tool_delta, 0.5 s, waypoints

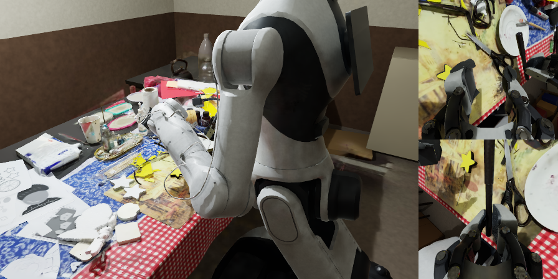R -3 555 1031, -52 77 -37, 9 48 87, 9. L -108 535 957, 4 69 72, 64 -57 51, 37. Camera 659, 0 48 88, 100 0 0

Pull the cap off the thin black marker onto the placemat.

R498456528503510521491 L506510498496509478496
